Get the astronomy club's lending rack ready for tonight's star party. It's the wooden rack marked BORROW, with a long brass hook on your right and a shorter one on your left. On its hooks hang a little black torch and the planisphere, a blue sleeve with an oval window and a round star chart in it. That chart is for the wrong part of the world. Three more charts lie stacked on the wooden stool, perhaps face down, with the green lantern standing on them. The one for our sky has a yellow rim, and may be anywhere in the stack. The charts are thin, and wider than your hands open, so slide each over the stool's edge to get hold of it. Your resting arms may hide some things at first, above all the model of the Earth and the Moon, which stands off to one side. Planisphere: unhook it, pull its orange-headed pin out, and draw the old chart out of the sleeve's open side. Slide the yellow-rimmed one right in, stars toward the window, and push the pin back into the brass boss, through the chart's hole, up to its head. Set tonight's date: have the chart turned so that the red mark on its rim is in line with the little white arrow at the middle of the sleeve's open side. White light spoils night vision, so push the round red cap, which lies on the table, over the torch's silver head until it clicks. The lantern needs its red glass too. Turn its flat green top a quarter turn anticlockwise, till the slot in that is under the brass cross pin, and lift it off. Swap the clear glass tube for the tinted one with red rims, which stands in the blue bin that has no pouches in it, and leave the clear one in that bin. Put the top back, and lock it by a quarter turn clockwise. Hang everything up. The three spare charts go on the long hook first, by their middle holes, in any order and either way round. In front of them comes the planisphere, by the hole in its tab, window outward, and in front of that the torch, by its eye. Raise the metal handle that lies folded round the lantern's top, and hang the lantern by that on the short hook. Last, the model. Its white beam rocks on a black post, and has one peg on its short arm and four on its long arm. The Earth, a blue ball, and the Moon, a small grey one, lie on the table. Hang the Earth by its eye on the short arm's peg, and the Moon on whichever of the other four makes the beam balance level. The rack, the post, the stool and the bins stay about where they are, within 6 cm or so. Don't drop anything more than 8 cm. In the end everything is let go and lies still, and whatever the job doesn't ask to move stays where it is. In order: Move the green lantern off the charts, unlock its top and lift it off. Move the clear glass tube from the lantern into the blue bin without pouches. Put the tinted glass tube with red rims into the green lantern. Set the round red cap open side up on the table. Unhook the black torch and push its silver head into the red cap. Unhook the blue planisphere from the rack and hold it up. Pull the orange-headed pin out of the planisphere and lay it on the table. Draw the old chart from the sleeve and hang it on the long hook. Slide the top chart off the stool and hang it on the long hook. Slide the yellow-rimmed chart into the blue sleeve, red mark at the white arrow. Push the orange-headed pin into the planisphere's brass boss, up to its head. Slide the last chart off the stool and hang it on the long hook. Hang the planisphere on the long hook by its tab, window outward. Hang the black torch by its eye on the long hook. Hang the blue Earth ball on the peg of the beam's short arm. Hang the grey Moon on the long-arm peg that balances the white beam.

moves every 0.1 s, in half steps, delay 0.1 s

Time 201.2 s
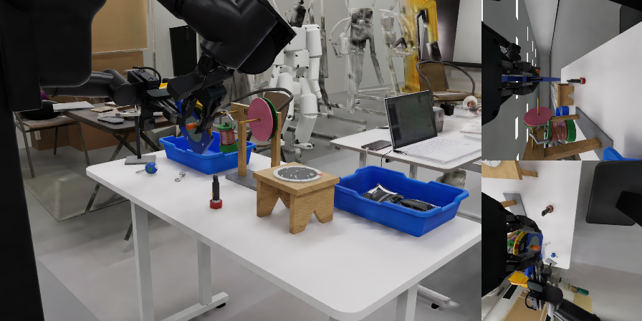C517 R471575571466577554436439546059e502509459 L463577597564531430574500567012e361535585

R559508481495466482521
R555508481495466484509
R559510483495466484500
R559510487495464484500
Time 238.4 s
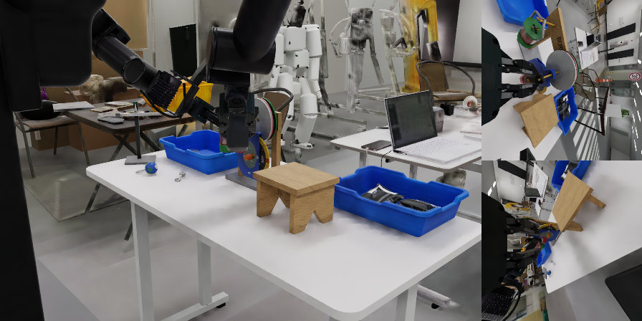C517 R501576551499565576400500499040e513470445 L504586589577558527533500406021e392512618

L509504510
L512506509
L508504504
L502502502
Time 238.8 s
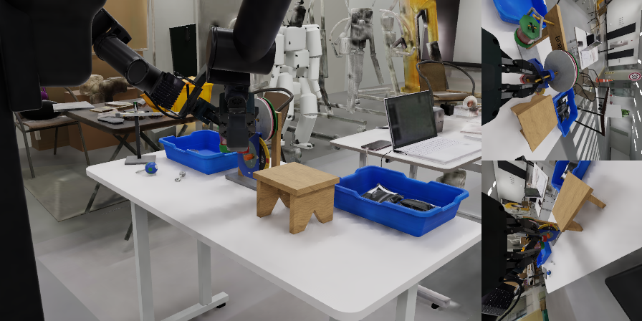C517 R501576551499565576400500499040e513470445 L506587590577558527533500406021e393512617

hold
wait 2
L500500500500500500519
L500500500500500500519
L500500500500500500517
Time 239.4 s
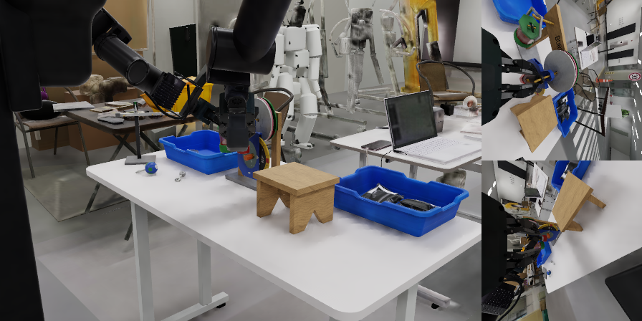C517 R501576551499565576400500499040e513470445 L506587591577558527533500406027e393512617

L500500500500500500508
hold
hold
hold
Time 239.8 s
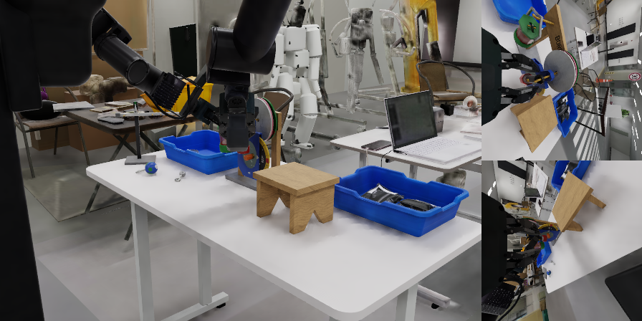C517 R501576551499565576400500499040e513470445 L506587591577558527533500406039e392512617

hold
L478484493
L457468486
L436472495492494500500
L430484504484486501500
L433508523478478503528
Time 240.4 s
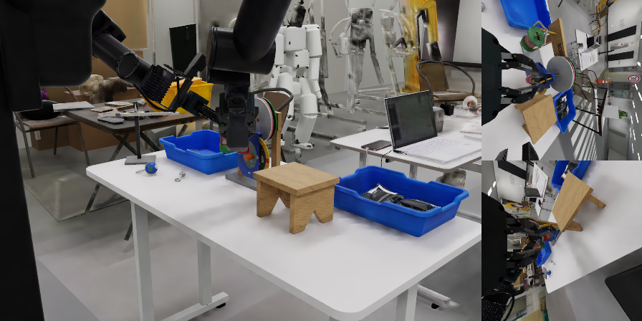C517 R501576551499565576400500499040e513470445 L498582590576558528537496407039e387510620

L446520531474474503528
L448528539474472503522
L450528538474472501508e444514493
L450530538474472503500e444514491
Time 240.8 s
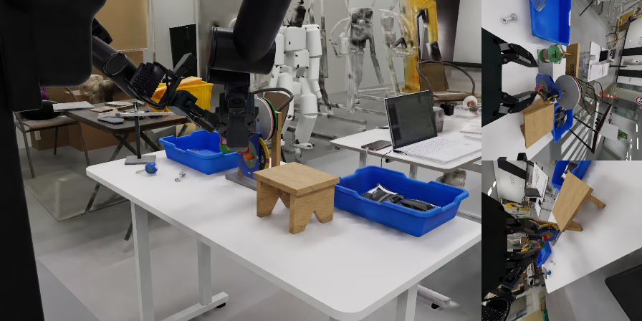C517 R501576551499565576400500499040e513470445 L487585596571564530553481417066e376511622

L448530537472472503500
L450526538472472501500
L450528540474472503500
L452528538474474503500
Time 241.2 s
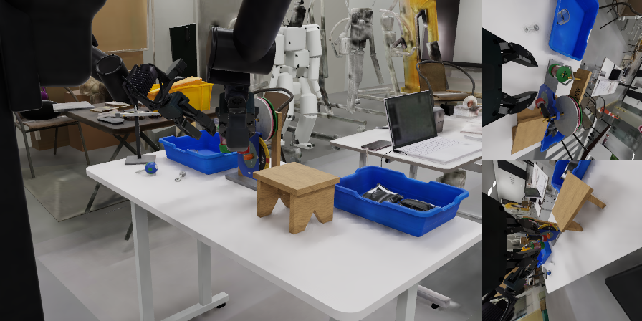C517 R501576551499565576400500499040e513470445 L478590604564571530568466435067e367513621

L452526540474474501500
L450526540474472501500
L450526540474472503500
L452524538474472503500
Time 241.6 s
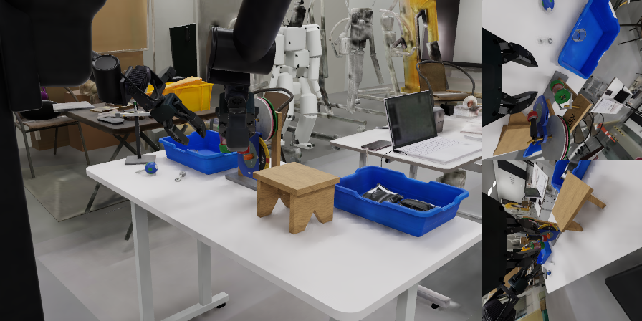C517 R501576551499565576400500499040e513470445 L468596611558577527579456457067e359511621

L452524540476472501500
L452524540476474501500e460492494
L450526540474474503500
L450524542474472503500
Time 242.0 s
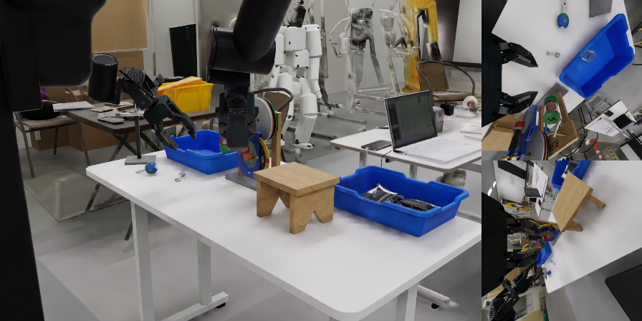C517 R501576551499565576400500499040e513470445 L460601619552582522585451482067e353509621

L450524542476472503500
L452526544476472503500
L452526544474472501500
L452524544476472501500
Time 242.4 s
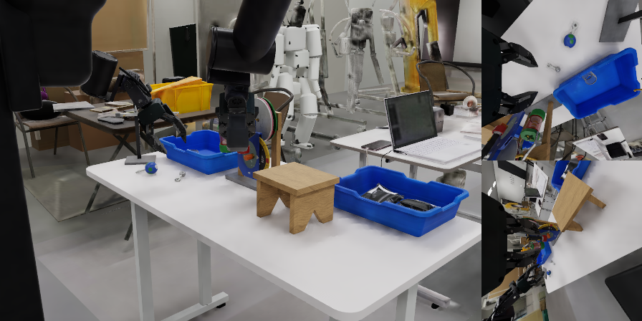C517 R501576551499565576400500499040e513470445 L450606626547587515587451509067e347506621

L450524546476472503500
L452524544474474503500
L450524548476474503500
L450524548476472503500e480498493
